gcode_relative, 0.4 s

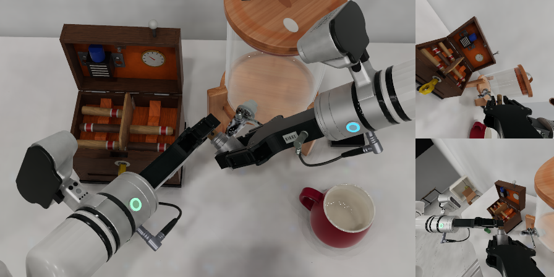R 362 -38 214, 5 72 -69, 73 -50 -47, 34. L 387 2 224, 73 -55 -41, 14 -47 87, 29. Camera 111 6 768, 44 -2 -90, -4 -100 0

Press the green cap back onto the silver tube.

T1 G91 G1 X0.0 Y0.0 Z0.0 A0.0 B0.0 C0.0 S19.7
T2 G91 G1 X-16.9 Y13.4 Z8.7 A0.2 B-0.1 C-0.1 S32.1
